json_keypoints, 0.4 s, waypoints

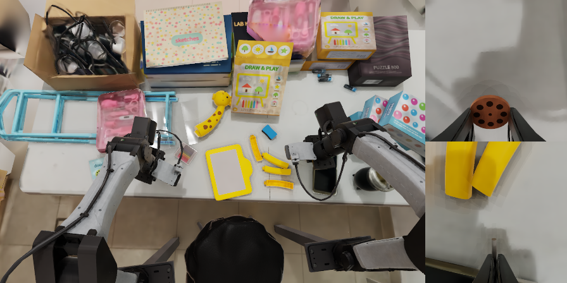R 301 -255 50, -6 13 -99, 100 -1 -6, 5. L 325 241 47, -4 2 -100, -89 46 4, 29. Camera 202 65 789, 25 -3 -97, -12 -99 0
{"right": {"points": [308.1, -271.1, 168.6, 288.6, -255.3, 50.6, 313.2, -255.4, 49.1]}, "left": {"points": [329.4, 238.6, 166.6, 303.0, 251.8, 47.7, 346.4, 229.3, 45.7]}}

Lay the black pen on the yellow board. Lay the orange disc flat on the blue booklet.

{"right": {"points": [310.3, -182.2, 192.4, 308.1, -162.7, 73.6, 325.3, -172.8, 73.3]}, "left": {"points": [334.3, 290.4, 185.1, 315.9, 294.8, 65.1, 352.8, 286.5, 65.1]}}
